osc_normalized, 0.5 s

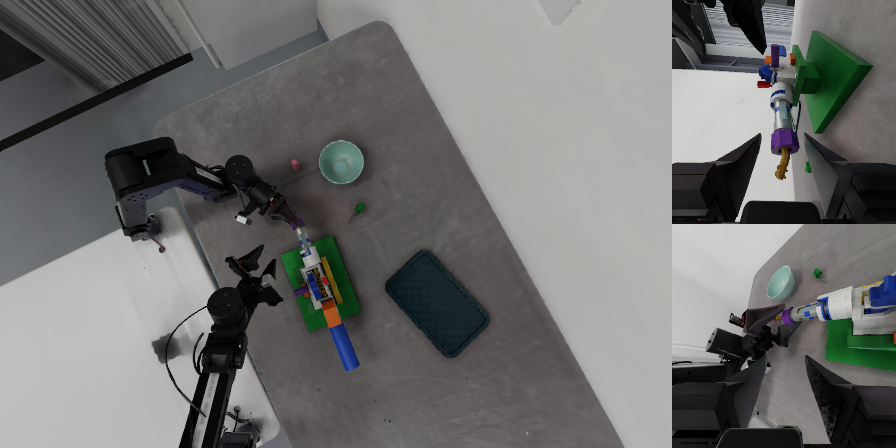R 271 70 142, 58 57 -58, 6 -74 -67, 50. L 369 111 95, 36 -93 -6, -7 3 -100, 55. Camera 413 -17 936, 5 10 -99, 88 -47 0

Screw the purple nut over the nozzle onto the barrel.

[0.000, 0.000, 0.000, 0.000, 0.000, 0.000, -0.17, 0.006, 0.005, -0.008, 0.044, 0.461, 0.003, -0.26]
